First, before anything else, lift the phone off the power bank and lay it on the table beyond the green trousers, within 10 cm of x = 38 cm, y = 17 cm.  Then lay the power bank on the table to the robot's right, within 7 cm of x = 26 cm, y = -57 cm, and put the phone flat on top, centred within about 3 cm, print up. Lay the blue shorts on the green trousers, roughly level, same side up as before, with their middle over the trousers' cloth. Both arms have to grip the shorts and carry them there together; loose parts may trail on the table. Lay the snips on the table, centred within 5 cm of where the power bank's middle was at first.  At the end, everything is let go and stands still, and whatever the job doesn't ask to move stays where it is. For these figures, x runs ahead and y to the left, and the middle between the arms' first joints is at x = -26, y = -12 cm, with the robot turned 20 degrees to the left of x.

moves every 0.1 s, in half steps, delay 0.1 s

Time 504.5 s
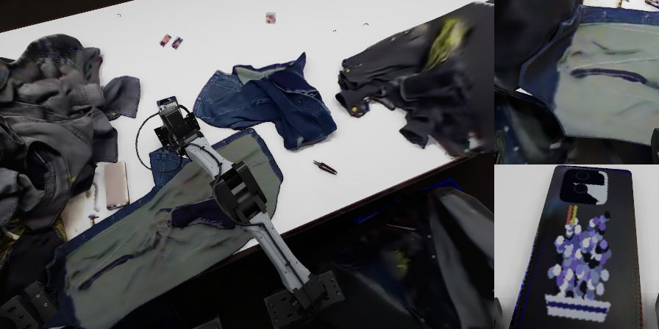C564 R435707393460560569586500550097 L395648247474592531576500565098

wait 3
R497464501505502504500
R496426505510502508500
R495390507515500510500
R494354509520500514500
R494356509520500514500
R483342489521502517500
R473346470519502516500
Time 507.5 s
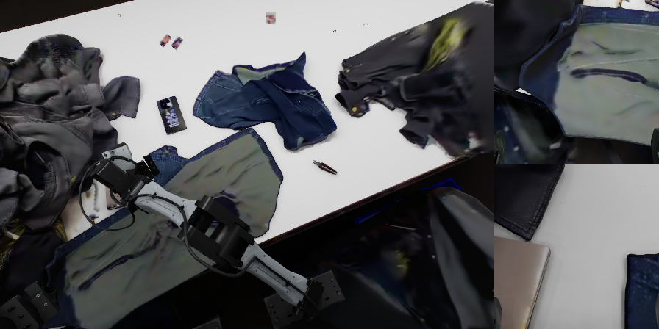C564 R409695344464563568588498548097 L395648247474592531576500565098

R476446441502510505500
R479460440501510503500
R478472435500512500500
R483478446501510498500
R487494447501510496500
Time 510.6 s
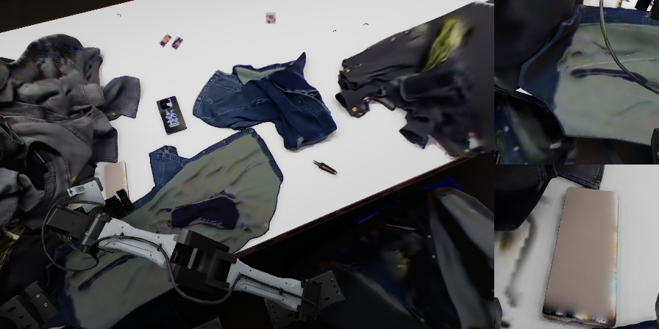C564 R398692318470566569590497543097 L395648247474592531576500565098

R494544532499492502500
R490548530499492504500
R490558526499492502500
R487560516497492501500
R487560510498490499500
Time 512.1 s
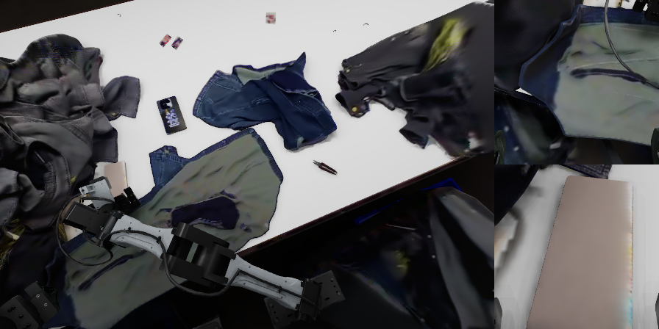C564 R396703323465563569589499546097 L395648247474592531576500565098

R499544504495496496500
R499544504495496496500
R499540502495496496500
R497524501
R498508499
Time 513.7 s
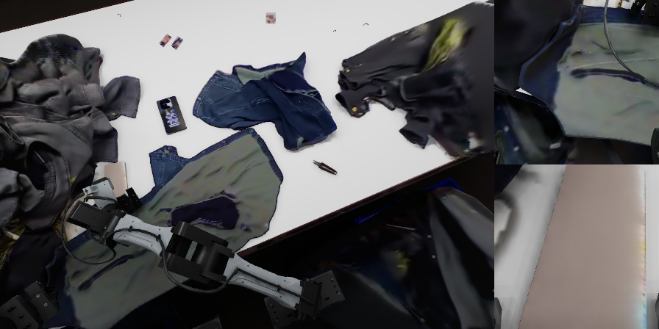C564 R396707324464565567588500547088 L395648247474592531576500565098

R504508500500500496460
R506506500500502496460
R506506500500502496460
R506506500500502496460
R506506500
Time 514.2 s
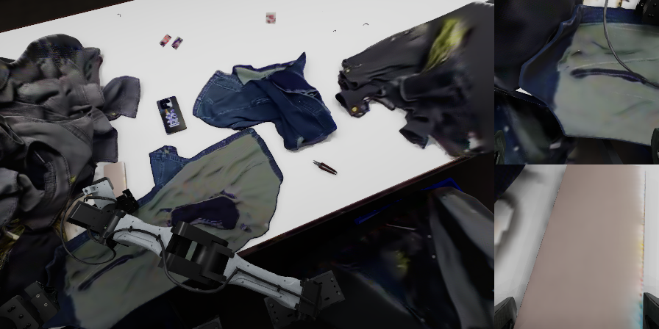C564 R395707324464565567588500548078 L395648247474592531576500565098

R506506500
R506506500
R506506500
R506506500
R506506500
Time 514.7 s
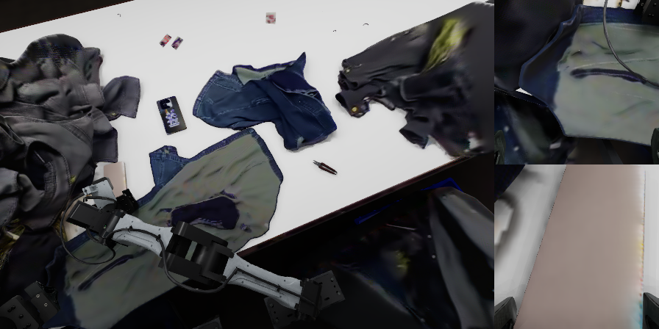C564 R395707324464565567588500547078 L395648247474592531576500565098

R504504501
R504504501
R502504501
R502504501
R502504501
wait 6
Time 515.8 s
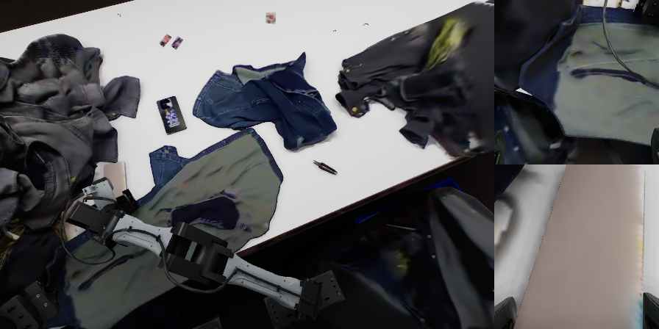C564 R395707323464565567588500547078 L395648247474592531576500565098

R503494503502500501490
R503486508501500503490
R504470512502502505490
R506456517503502508490
R506420524506504513490
R503382529507504520490
R512350546509508525490
R508352544509508525490
R498354538510506528490
R481356525511504532490
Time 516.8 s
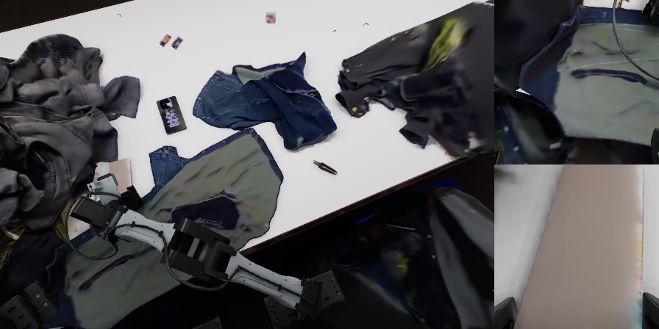C564 R400707326468567567589496545078 L395648247474592531576500565098

R478356523512504535490
R478356523512504535490
R478356523512504535490
R476358523512504535490
R480330539516506541490
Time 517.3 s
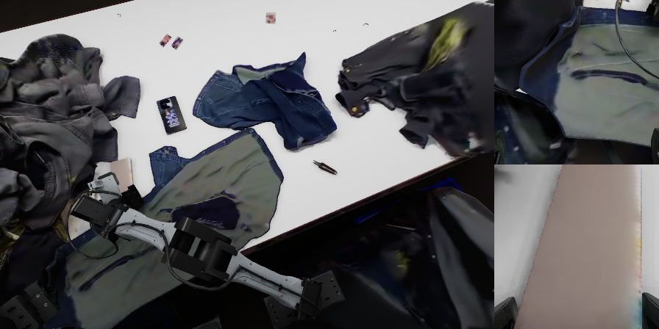C564 R401705327469568567589496545077 L395648247474592531576500565098

R481344538515506538490
R507344548516508536460
R533356552514510534460
R545388533511506526460
R535408516509502521460
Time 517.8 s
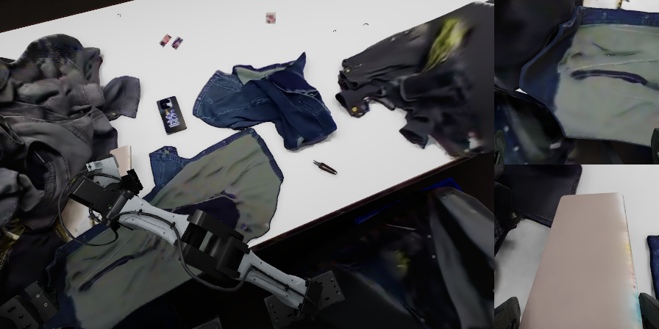C564 R406687335466561572592504540074 L395648247474592531576500565098

R515426500508498518490
R501438492508494518490
R496446488507492516490
R493446491507492516490
R488442491506492517490
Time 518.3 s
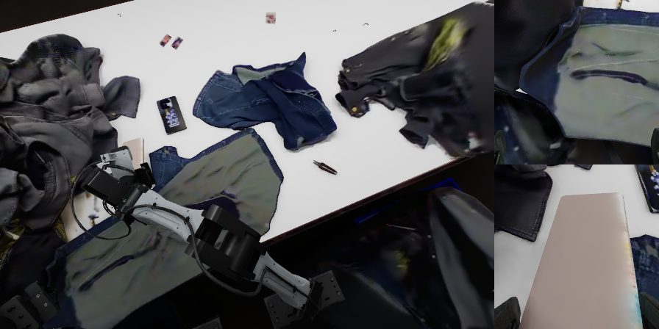C564 R415683337468560573593504537074 L395648247474592531576500565098

R489438496508494518490
R491440496508494518490
R491440496508494518490
R485444494506494517490
R479446494506492517490
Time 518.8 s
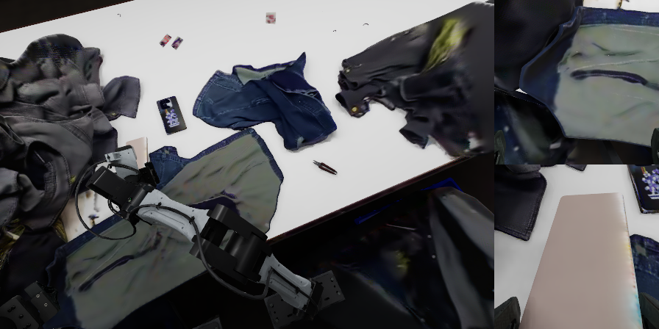C564 R419681337468560573593504537074 L395648247474592531576500565098

R475448492506492517490
R473450491506492517490
R473450491506494517490
R475448492506494517490
R477452493507494516490
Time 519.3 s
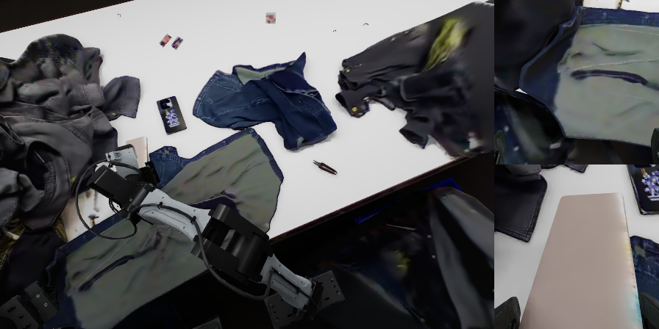C564 R419680338467559573592506538074 L395648247474592531576500565098

R484464498506496513490
R488482497503496508490
R493504495
R498516495
R500516496
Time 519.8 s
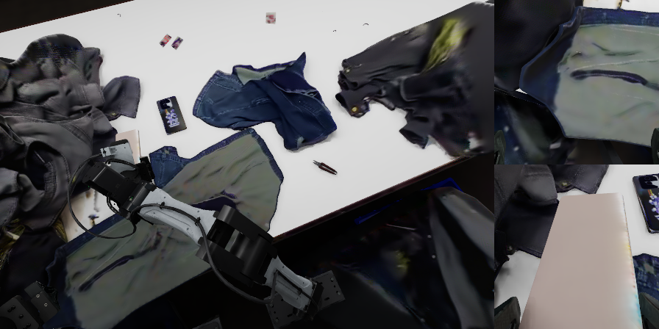C564 R416673338461554575591512540074 L395648247474592531576500565098

R498510495
R499508497
R499508497
R501508498
R502508501
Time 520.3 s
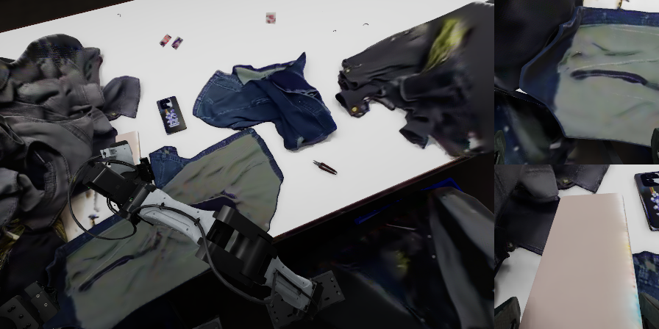C564 R416674337460554574591511540074 L395648247474592531576500565098

R500508500
R500508500
R529502503497502497490
R561494505
R585484508
R568462512
R566436524507504509490
R565436522507502509490
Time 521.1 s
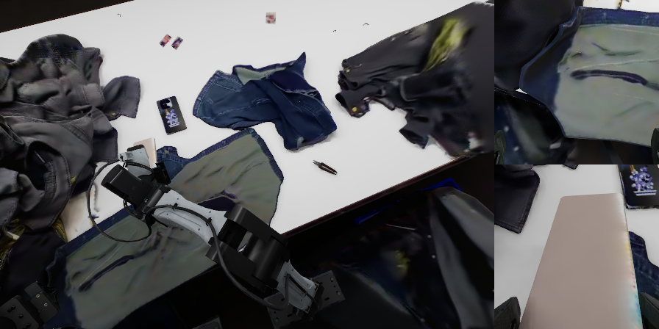C564 R428678336465560572592507539074 L395648247474592531576500565098

R580448515504500506490
R560460511502500505490
R563464514504500506490
R568468514504500506490
R582472511
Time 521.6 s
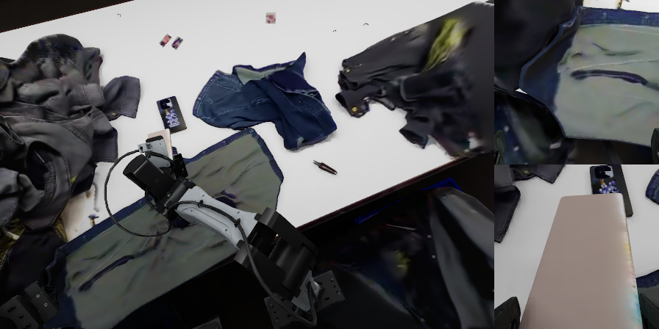C564 R441672338465559573592508538074 L395648247474592531576500565098

R562470512
R561464516504500506490
R563468514504500506490
R577474512
R561476509
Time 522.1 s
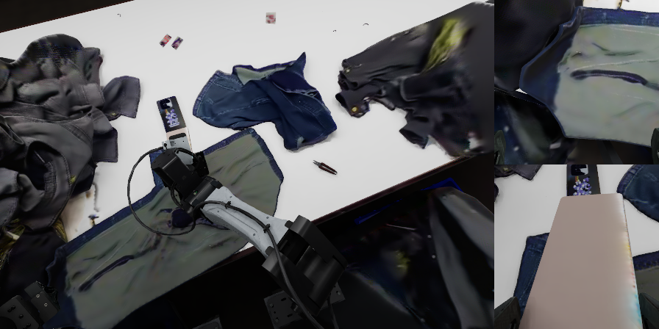C564 R456670339466560573592507537074 L395648247474592531576500565098

R562478512
R564480513505498504490
R576486509
R560482511
R560480511503498503490
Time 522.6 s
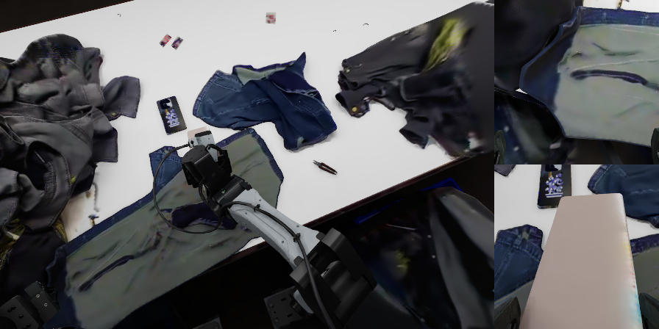C564 R472670341468561573593507536074 L395648247474592531576500565098

R561482509503496503490
R574490508503496503490
R560492507
R559492509
R559490509503494503490
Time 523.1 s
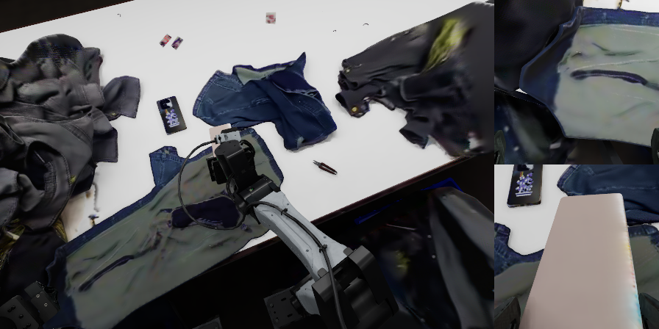C564 R487670343470561573594506533074 L395648247474592531576500565098

R571492507503492503490
R555488507503494503490
R554490504504494501490
R557496503502492501490
R570502502499492502490
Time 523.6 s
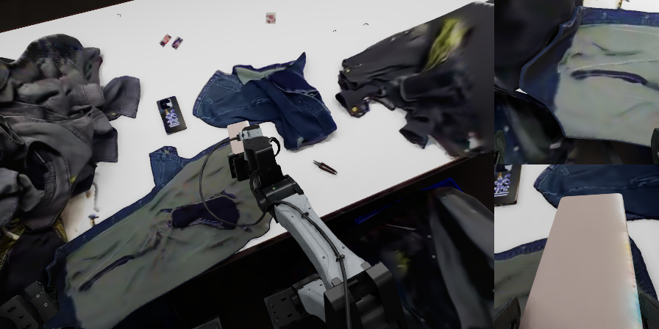C564 R501669344470561574594506533074 L395648247474592531576500565098

R558500501499494502490
R554500500499492502490
R553500497499490502490
R568502497499490502490
R555502496499492502490
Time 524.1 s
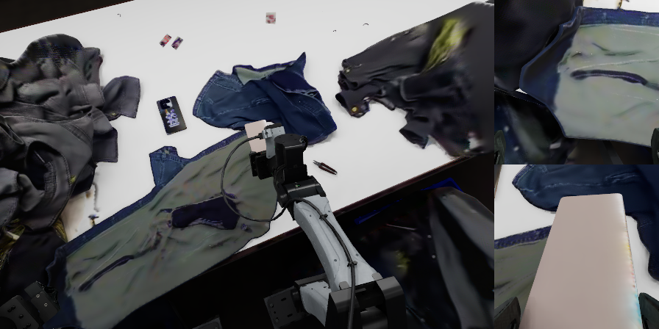C564 R516670346472561574595505531074 L395648247474592531576500565098

R551502497497490501490
R549504496497488501490
R564504497499488504490
R551500501499490504490
R549502502499488504490
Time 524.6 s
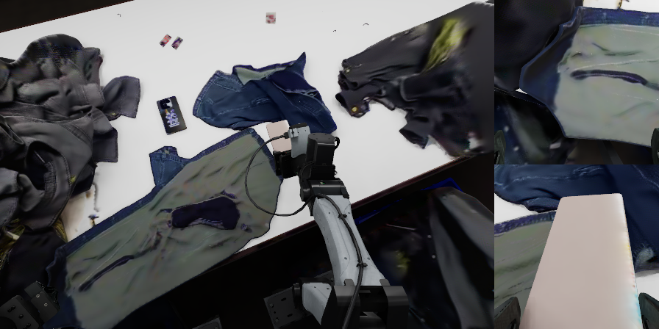C564 R532671347475562574596504529074 L395648247474592531576500565098

R548504504499486504490
R561504509499488504490
R549498511500490504490
R545498512500488504490
R548500510500486504490
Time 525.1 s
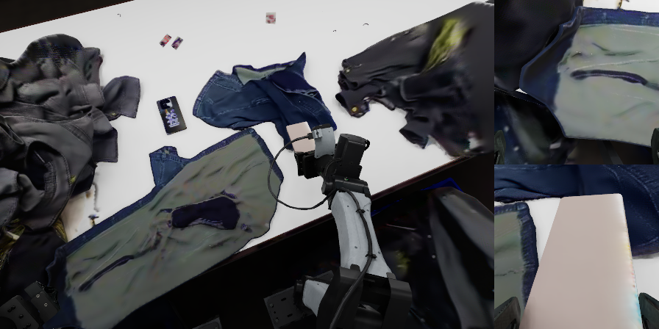C564 R546673347477563574596503528074 L395648247474592531576500565098

R562504512500486506490
R549504507500490506490
R547506506500488506490
R547508506501488507490
R560510511501488509490
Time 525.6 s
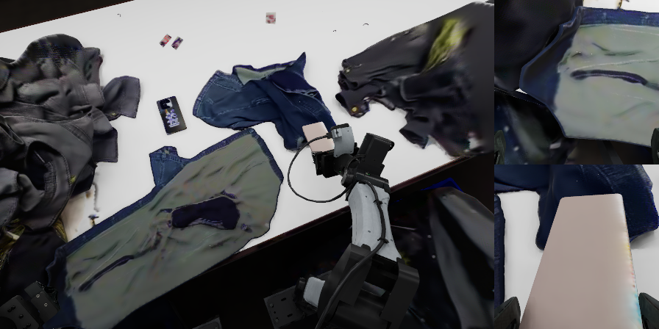C564 R560675348478564573596501528074 L395648247474592531576500565098

R546508508501490509490
R545510507501488509490
R545512505501488509490
R559518509500488511490
R545516505500490511490
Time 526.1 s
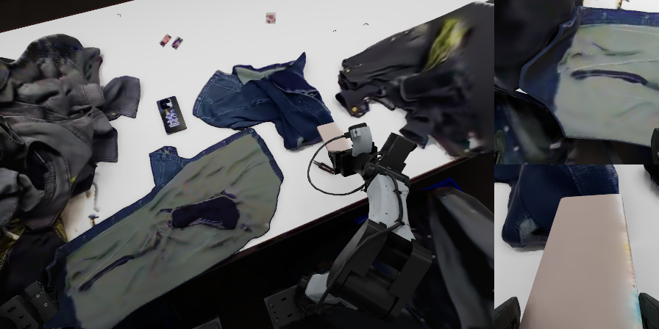C564 R574678350479565573596499528074 L395648247474592531576500565098

R543518504500490511490
R543518504502488512490
R555522509502488512490
R542520504501490513490
R543522500501492513490
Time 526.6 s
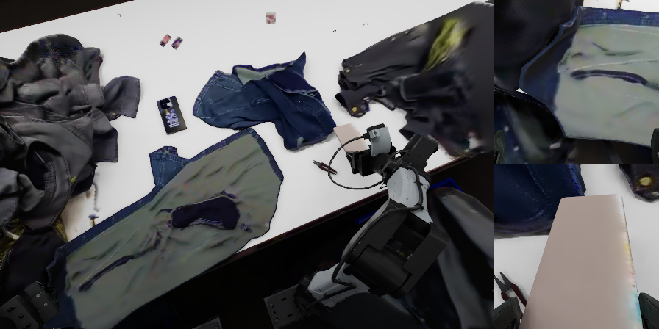C564 R589682352481566573596497528074 L395648247474592531576500565098

R542522502500490515490
R555526507500490515490
R540522503500490515490
R536534497500492515490
R529542497501490518490
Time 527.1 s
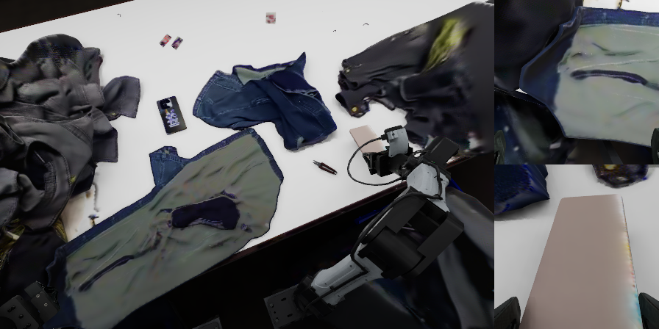C564 R603687353483567572596495527074 L395648247474592531576500565098

R531546504501490518490
R518560503501492518490
R506562496501492518490
R494556498503492519490
R492544499504494517490
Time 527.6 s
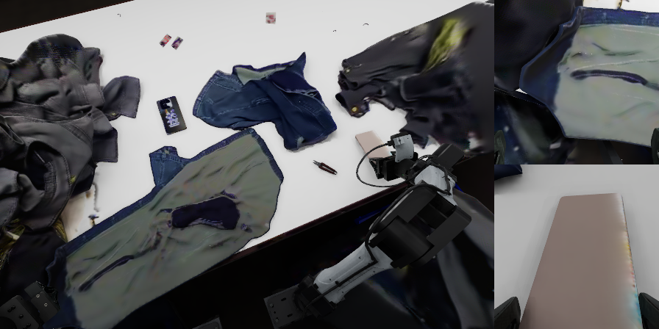C564 R611695353481567572596496529074 L395648247474592531576500565098

R489550496500496515490
R485552494498496516490
R482556491497496518490
R479558487496496520490
R478560485494498519490
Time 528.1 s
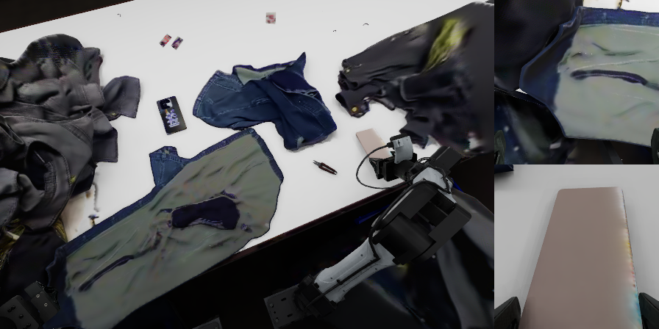C564 R613699355481565574595493530074 L395648247474592531576500565098

R475560481494498521490
R473562481492498520490
R474564479491498522490
R474560479491498522490
R473554476490498524490
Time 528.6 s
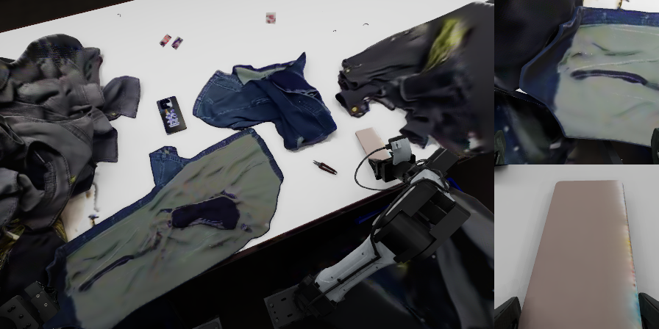C564 R614701356482564575595491530073 L395648247474592531576500565098

R470550477488498523490
R470548477488498523490
R470548477488498523490
R471548475488498523490
R472542478491498522490
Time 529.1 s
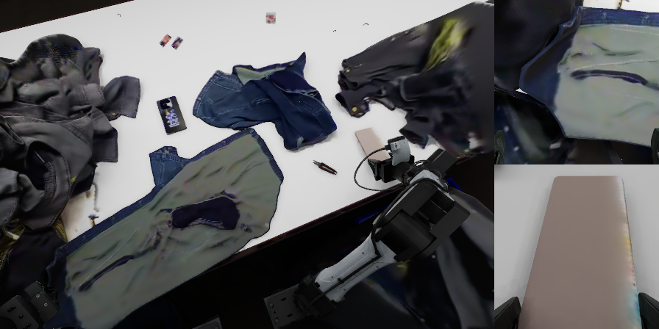C564 R613703356481564575595493530073 L395648247474592531576500565098

R473530481491498518490
R482516486495498513490
R490506494497500507490
R491504494
R493504495
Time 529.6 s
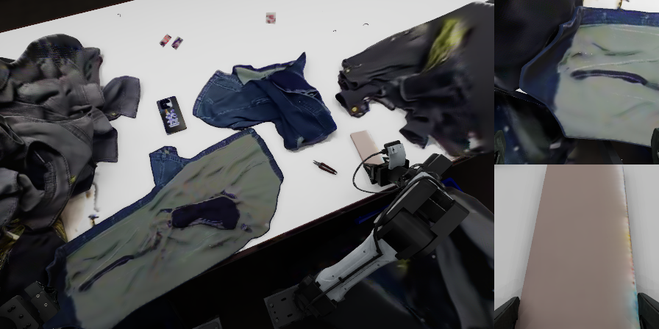C564 R611707354476564573595499532072 L395648247474592531576500565098

R495504496
R495504496
R497504497
R497504497
R499504497
R499504497
